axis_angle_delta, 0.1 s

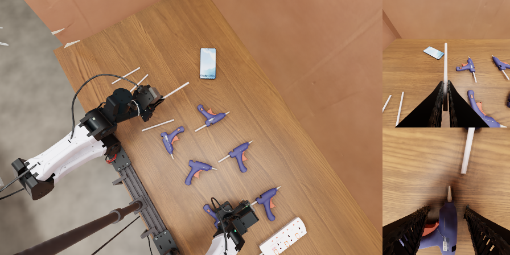R 279 -234 15, 21 2 -98, 11 -99 1, 62. L 269 276 189, 87 1 -49, 2 -100 1, 6. Camera 218 -18 999, 11 17 -98, 85 -52 1

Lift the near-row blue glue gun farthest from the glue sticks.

right position: -0.1 -0.1 -1.0; rotation: -0.23 0.94 -0.24 1.4; gripper: 6.2
left position: 0.0 0.0 0.0; rotation: -0.15 0.37 0.92 0.1; gripper: 0.0
